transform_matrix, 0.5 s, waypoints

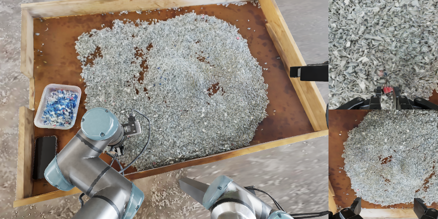R 382 -367 424, 50 0 -87, 0 100 0, 88. L 366 112 31, 0 0 -100, -100 -4 0, 22. Camera 252 19 730, 28 -14 -95, -20 -98 9
right matrix: -0.866 -0.005 0.500 0.382 -0.005 1.000 0.001 -0.367 -0.500 -0.002 -0.866 0.424; gripper: 0.088
left matrix: 0.042 -0.999 0.003 0.366 -0.999 -0.042 0.002 0.112 -0.002 -0.003 -1.000 0.031; gripper: 0.022

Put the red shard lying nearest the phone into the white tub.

left matrix: 0.040 -0.999 0.001 0.364 -0.999 -0.040 0.004 0.114 -0.004 -0.002 -1.000 0.035; gripper: 0.000
